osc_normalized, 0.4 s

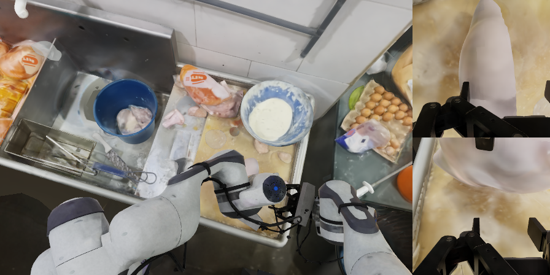R 335 -177 372, 4 76 -65, 100 -3 2, 60. L 326 -42 416, 7 18 -98, 26 95 19, 88. Camera 154 30 1518, 29 8 -95, 27 -96 0

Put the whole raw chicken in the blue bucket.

[0.015, -0.128, 0.098, -0.003, -0.008, 0.005, -0.36, 0.001, -0.012, -0.007, 0.160, -0.043, 0.001, -0.99]
